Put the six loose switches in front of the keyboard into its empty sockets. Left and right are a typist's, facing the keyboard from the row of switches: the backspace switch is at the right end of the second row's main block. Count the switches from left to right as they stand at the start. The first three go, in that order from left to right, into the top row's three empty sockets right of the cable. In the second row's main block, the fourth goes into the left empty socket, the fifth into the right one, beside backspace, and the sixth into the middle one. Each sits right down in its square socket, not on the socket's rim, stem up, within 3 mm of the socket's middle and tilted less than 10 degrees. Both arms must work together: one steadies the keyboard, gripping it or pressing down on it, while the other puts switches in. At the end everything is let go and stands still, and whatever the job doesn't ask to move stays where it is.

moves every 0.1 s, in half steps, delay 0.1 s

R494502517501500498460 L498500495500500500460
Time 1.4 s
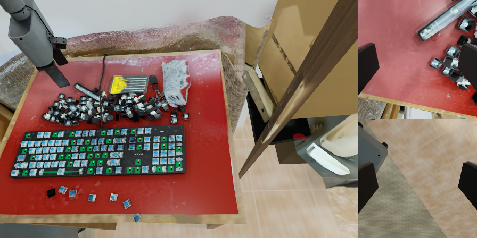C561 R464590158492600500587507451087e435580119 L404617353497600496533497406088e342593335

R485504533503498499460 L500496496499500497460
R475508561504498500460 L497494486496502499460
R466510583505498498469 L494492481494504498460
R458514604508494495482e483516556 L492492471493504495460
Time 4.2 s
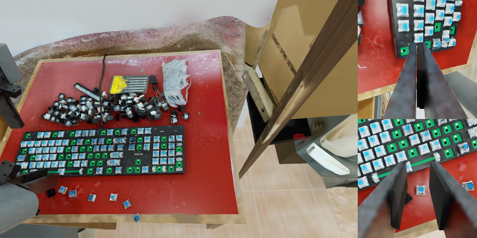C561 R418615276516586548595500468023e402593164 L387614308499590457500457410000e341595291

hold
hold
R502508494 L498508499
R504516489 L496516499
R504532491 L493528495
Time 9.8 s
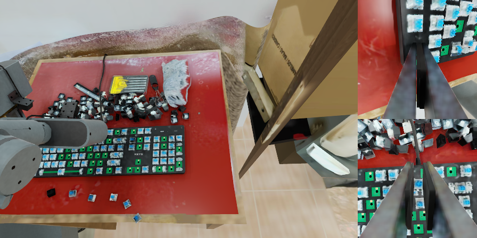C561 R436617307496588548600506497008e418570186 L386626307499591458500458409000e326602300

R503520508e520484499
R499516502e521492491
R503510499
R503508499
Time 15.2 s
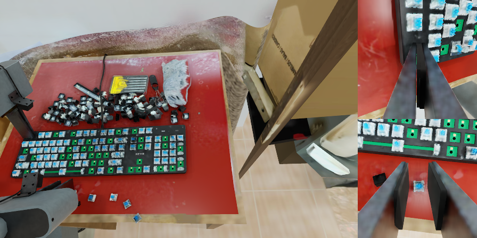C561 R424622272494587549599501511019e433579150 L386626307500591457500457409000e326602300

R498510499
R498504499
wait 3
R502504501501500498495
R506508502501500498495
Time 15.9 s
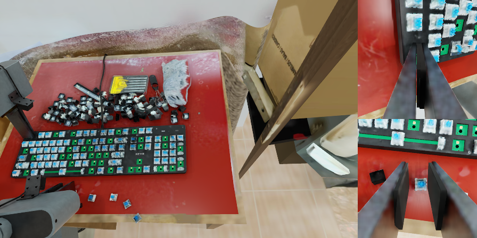C561 R424625272494587549599501512018e431580149 L386626307500591457500457409000e326602300

R504508501
R502508501 L500502500
R500504500500500500495
R500502500500500500495
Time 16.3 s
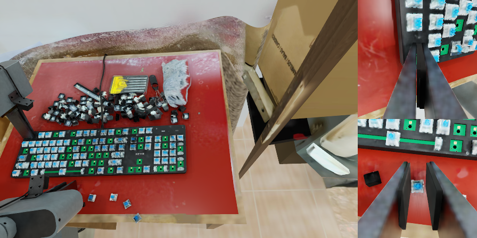C561 R425626272494587549599500511014e430581149 L386626307500591457500457409000e326602300

R500500500500500500495
R500500500500500500495
R500500500500500500495
R500500500500500500495
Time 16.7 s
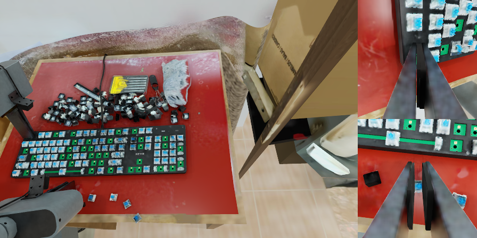C561 R425626272494587549599500511007e430581149 L386626307500591457500457409000e326602300

R500500500500500500495
R500500500500500500506
hold
hold
hold
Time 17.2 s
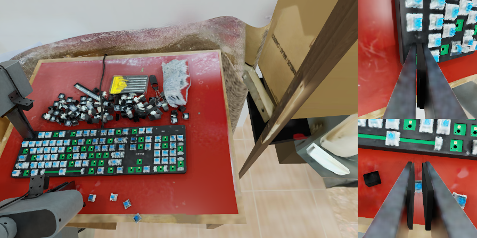C561 R424626272494587549599500511007e430581149 L386626307500591457500457409000e326602300

hold
R500488500
R500476500
R510460514
R517448528499502502500
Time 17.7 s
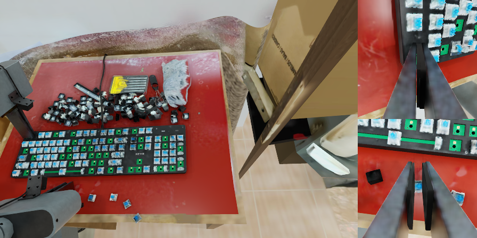C561 R425624272495587548599499512007e431580151 L386626307500591457500457409000e326602300

R536454558501504503500
R550468581500506504500
R557480592499506504500
R559486597499508504500
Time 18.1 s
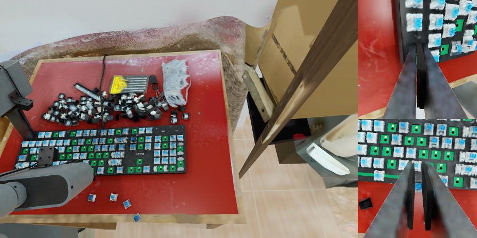C561 R433616285494587548600503508007e433573164 L386626307500591457500457409000e326602300

R554492595498508506500e485452595
R551498590498508506500
R539508573498506506500
R530516556499504504500
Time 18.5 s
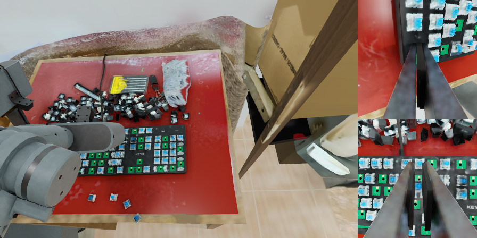C561 R445616304493588547600506503006e431563182 L386626307500591457500457409000e326602300

R516522530
R505520510
R501516503
R499512502
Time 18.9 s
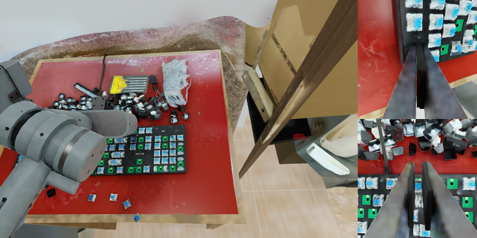C561 R448619310493588547600507501006e429558189 L386626307500591457500457409000e326602300

R499506502e510494497
R500504500e510492495
L500500500
hold
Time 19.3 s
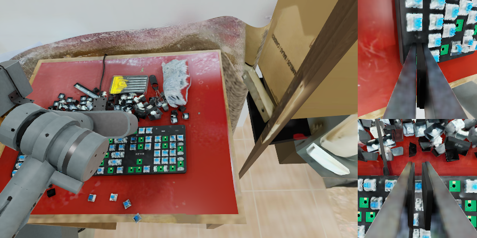C561 R448621310493588548600507502006e429557189 L386626307500591457500457409000e326602300

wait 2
R500504500
R501506498
R501508498
R501508498
R502506501
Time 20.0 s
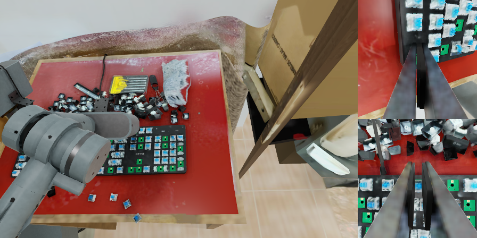C561 R449621310493588548600507501006e429557189 L386626307500591457500457409000e326602300

R504504501
R504504501
R502504501e510492497
R498504499e510492495
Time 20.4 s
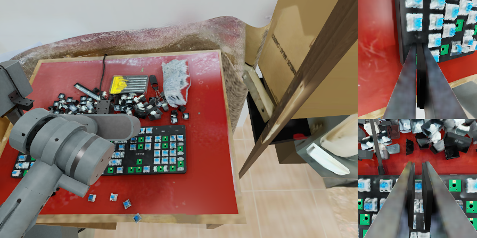C561 R449623310493588548600508501006e429557189 L386626307500591457500457409000e326602300

R499504497
hold
hold
hold
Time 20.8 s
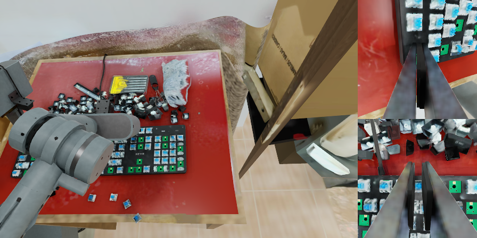C561 R449623311493588548600507502006e430556189 L386626307500591457500457409000e326602300

hold
R500500500500502500514
R500500500500502500507
hold
hold
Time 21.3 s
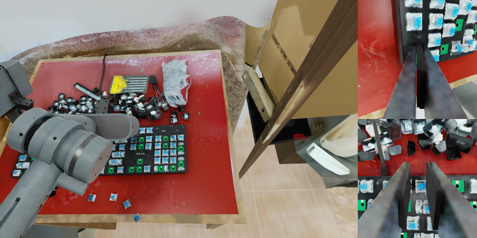C561 R448623311493587548600508500014e430556189 L387626307500591457500457409000e326602300

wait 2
L500502500
R500488500
R500478500
R496468481
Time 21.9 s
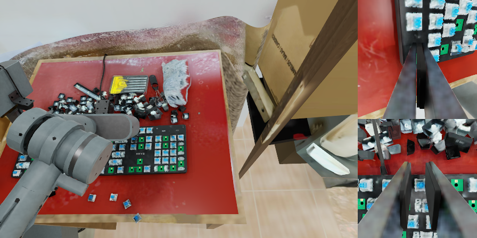C561 R448622310493588548600508501014e431557187 L387626307500591457500457409000e326602300

R491462462500502500500
R483476432501506496506
R477490410502508494506
R473502396501508496500
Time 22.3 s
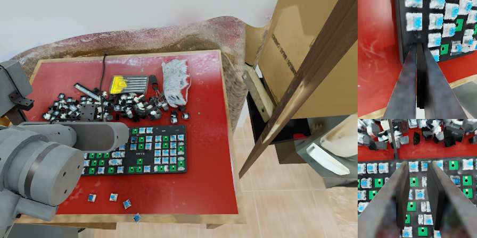C561 R446615300496587549600506497018e435561177 L387626307500591457500457409000e326602300

R472502393502510494500
R475508396500512494500
R475512403500510494500
R483526427501508496500
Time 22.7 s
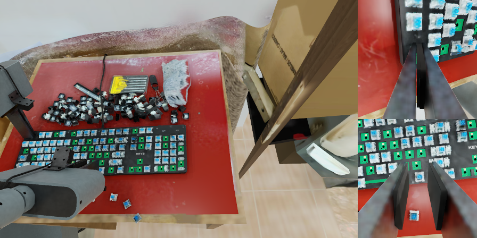C561 R440615279503587550599502490019e438571156 L387626307500591457500457409000e326602300

R487542450501508496500
R493538474
R495528492
R499518497e485514499
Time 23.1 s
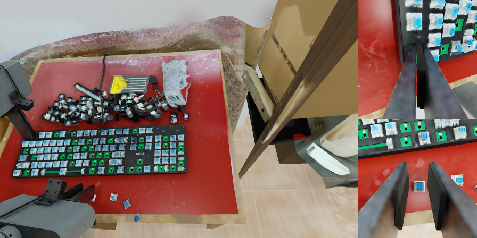C561 R437622270507586550599500486019e436576146 L387626307500591457500457409000e326602300

R500510500e487512501
R499504502
hold
hold
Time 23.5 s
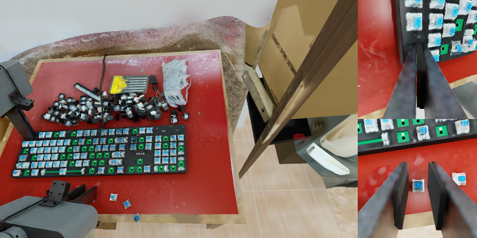C561 R437624269507587550599500485019e435578145 L387626307500591457500457409000e326602300

hold
R500506500500500500495
R500510500500500500495
R501510498
R500508500 L498500499
R500504500500500500495
